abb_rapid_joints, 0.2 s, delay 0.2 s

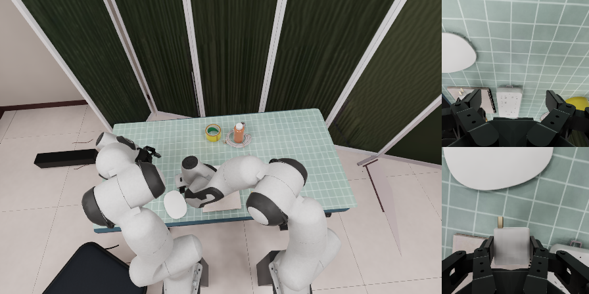R joints 37 24 13 -124 -9 149 -93, 360 191 65, 0 2 -100, 97 24 1, 44. L joints 22 13 7 -125 -37 116 -88, 480 388 157, 4 -57 -82, 100 9 -1, 85. Camera -98 39 1238, 53 2 -85, -1 -100 -3
T_ROB_R: MoveAbsJ [36.9,23.9,13.1,-124.3,-8.9,148.7,-92.6], vmax, fine, tool0;
T_ROB_R: g_MoveTo 43.7;
T_ROB_L: MoveAbsJ [21.5,13.2,7.3,-124.7,-37.4,116.2,-87.8], vmax, fine, tool0;
T_ROB_L: g_MoveTo 84.5;

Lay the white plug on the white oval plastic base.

T_ROB_R: MoveAbsJ [35.8,26.7,18.2,-121.2,-4.2,151.1,-97.2], vmax, fine, tool0;
T_ROB_R: g_MoveTo 3.8;
T_ROB_L: g_MoveTo 84.8;
